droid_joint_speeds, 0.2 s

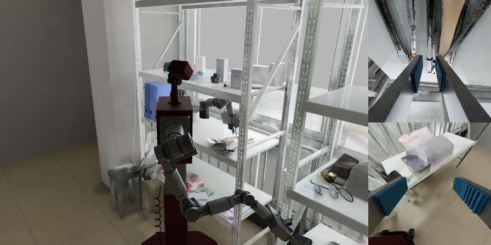R joints 113 -87 73 76 -7 -53 -159, 516 -390 -106, 74 -3 -67, -3 -100 2, 74. L joints 13 53 -23 -104 -59 113 78, 411 439 78, 29 29 -91, -73 69 -1, 20. Torso joints 206. Base. Head 50 46. Camera -21 -1387 825, 3 94 -34, 100 -4 0

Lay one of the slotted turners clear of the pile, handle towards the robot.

[0.00, 0.00, 0.00, 0.00, 0.00, 0.00, 0.00, 0.00, 0.02, -0.02, 0.00, 0.05, 0.00, -0.04, 0.03, 0.74, 0.000, 0.000, 0.000, 0.00, 0.00, 0.00]
